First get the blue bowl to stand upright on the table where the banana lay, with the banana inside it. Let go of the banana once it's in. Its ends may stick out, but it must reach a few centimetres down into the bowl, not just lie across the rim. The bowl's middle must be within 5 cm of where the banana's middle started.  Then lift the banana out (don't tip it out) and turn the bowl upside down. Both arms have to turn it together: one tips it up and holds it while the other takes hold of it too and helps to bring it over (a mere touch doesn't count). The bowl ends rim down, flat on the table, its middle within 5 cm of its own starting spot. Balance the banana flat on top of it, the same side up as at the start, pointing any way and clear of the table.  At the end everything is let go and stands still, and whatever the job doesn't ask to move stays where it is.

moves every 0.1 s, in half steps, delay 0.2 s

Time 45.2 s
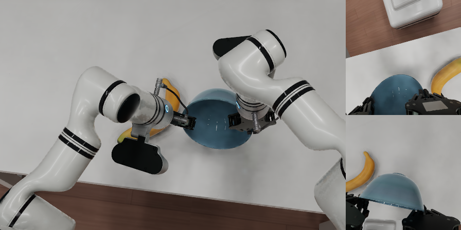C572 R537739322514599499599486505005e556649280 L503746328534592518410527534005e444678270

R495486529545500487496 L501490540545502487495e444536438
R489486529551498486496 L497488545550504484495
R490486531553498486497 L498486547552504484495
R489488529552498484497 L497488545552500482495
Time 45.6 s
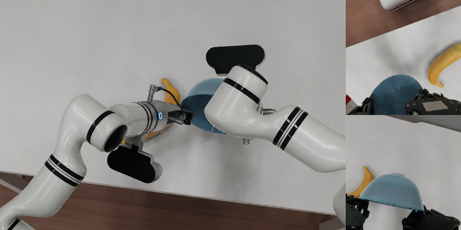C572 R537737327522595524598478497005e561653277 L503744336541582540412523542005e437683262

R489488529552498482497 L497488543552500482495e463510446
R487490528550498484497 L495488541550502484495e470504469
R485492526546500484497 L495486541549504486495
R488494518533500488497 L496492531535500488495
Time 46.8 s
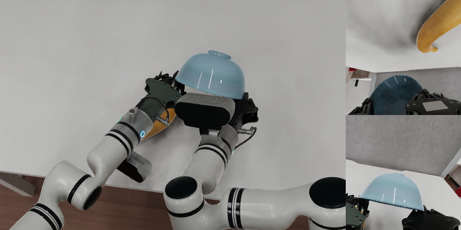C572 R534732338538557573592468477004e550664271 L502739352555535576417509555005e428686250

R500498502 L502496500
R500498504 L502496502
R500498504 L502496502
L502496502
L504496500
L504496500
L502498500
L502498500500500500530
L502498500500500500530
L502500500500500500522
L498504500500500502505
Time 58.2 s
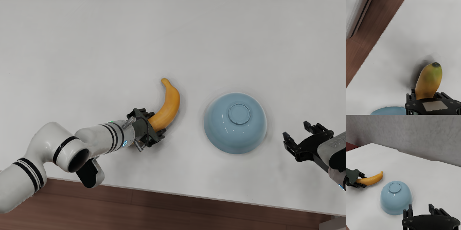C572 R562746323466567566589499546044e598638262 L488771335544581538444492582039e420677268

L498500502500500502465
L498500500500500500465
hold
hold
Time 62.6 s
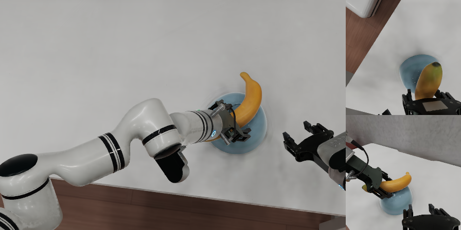C572 R562746323466567566589499546044e598638262 L532752331549581531444502583060e446670281

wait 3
L496488497
L489478491
L472462487
L464450482
L457434479e435486516
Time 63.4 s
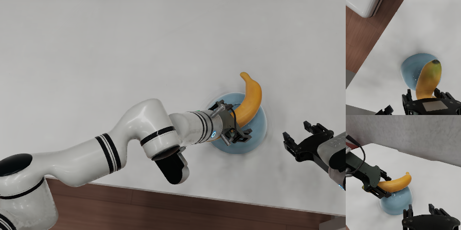C572 R562746323466567566589499546044e598638262 L531748329549581531444502583060e443670281

L453424473e436482518
L453424475
L457428477
L470448485
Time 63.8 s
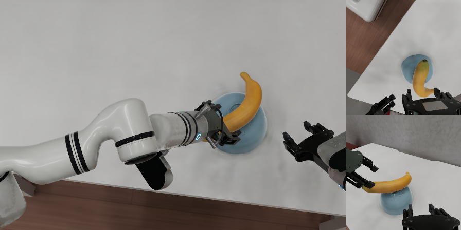C572 R562746323466567566589499546044e598638262 L523734325549581531444502583060e432668283

L479468490
L487488495
L494498499e497506494
L496502500e499508494
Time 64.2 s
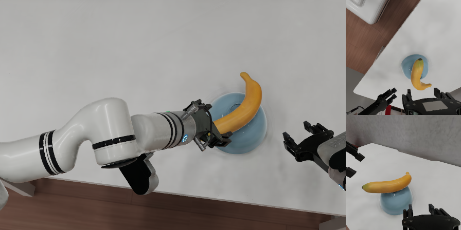C572 R562746323466567566589499546044e598638262 L518725321549581531444502583060e426665285

hold
hold
L496502500
L496502500
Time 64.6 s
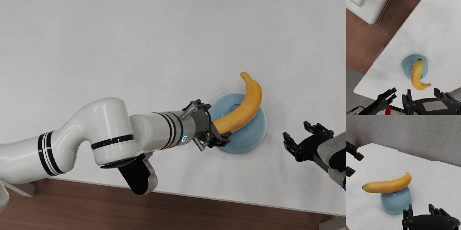C572 R562746323466567566589499546044e598638262 L518725321549581531444502583060e426666284

hold
hold
hold
hold
hold
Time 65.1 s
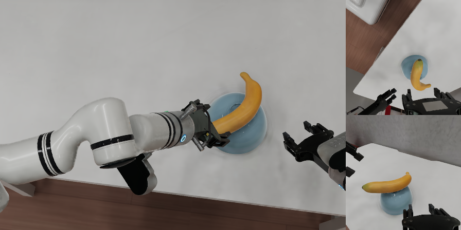C572 R562746323466567566589499546044e598638262 L518725321549581531444502583060e426666284

hold
hold
hold
hold
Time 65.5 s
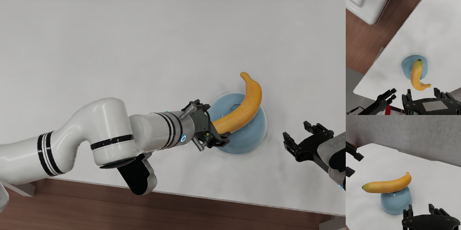C572 R562746323466567566589499546044e598638262 L517725321549581531444502583060e426666284

hold
hold
hold
hold
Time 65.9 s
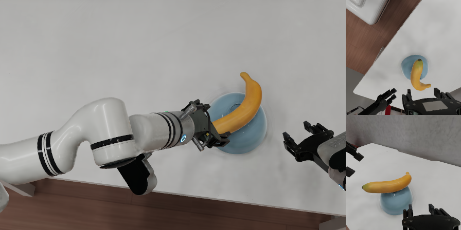C572 R562746323466567566589499546044e598638262 L517725321549581531444502583060e426666284

done
